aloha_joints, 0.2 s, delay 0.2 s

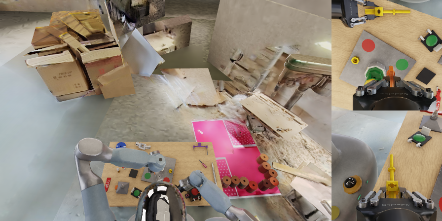R joints -44 49 -14 95 -3 -4 -67, 284 -39 365, -21 66 -72, 96 29 0, 26. L joints 132 68 -90 -112 4 17 65, 410 45 541, 24 7 -97, -27 96 0, 9. Camera -59 1 1676, 68 -3 -74, -1 -100 2
[2.299, 1.180, -1.563, -1.962, 0.070, 0.297, 1.131, 0.08, -0.765, 0.852, -0.242, 1.655, -0.057, -0.069, -1.168, 0.25]

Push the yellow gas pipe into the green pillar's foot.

[2.299, 1.180, -1.563, -1.962, 0.070, 0.297, 1.131, 0.00, -0.757, 0.823, -0.218, 1.713, -0.029, -0.118, -1.189, 0.07]
